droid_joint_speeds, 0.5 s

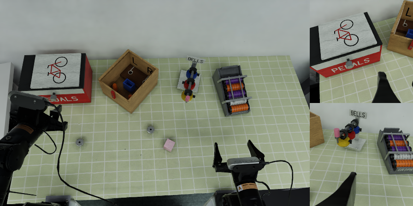R joints 1 -3 -2 -3 25 -2, 173 -297 176, 95 0 -30, 2 -100 8, 100. L joints -9 52 -47 -4 38 12, 280 253 279, 77 -13 -63, -25 -96 -11, 35. Camera -1 -7 909, 41 -6 -91, -5 -100 4

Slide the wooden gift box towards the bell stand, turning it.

[0.00, 0.00, 0.00, 0.00, 0.00, 0.00, 0.00, -0.06, 0.69, -0.59, -0.08, 0.21, 0.19, 0.66]
